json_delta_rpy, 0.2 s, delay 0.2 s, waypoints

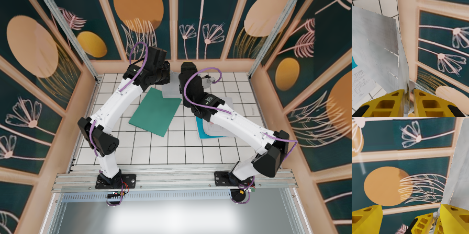R 391 -58 377, 99 1 -16, -16 0 -99, 55. L 449 28 327, 75 -31 -58, 61 -2 79, 8. Camera -106 -2 845, 50 -1 -87, -2 -100 0

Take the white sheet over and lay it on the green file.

{"right": {"position": {"x": -25.9, "y": -54.4, "z": -20.5}, "rotation": {"roll": -2.3, "pitch": 2.7, "yaw": -0.9}, "grip": 0.69}, "left": {"position": {"x": 14.5, "y": 5.1, "z": 4.7}, "rotation": {"roll": -0.8, "pitch": -3.5, "yaw": -2.2}, "grip": 0.00}}
